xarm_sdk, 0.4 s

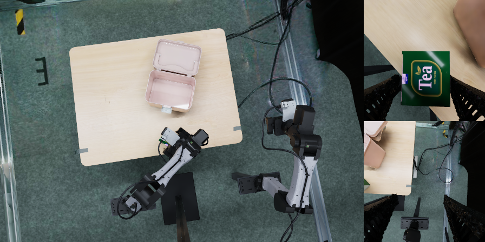R 276 -350 299, 45 0 -89, 2 -100 1, 94. L 264 83 64, 31 36 -88, 72 -69 -3, 94. Camera 187 86 1456, 12 -5 -99, -16 -99 3
right.set_servo_cartesian([275.7, -350.4, 299.1, 179.5, -27.0, 1.5])
right.set_gripper_position(850)
left.set_servo_cartesian([263.9, 82.7, 64.2, -178.0, -28.4, 45.2])
left.set_gripper_position(850)

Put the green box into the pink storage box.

left.set_servo_cartesian([271.7, 88.0, 50.6, -178.6, -28.1, 44.8])
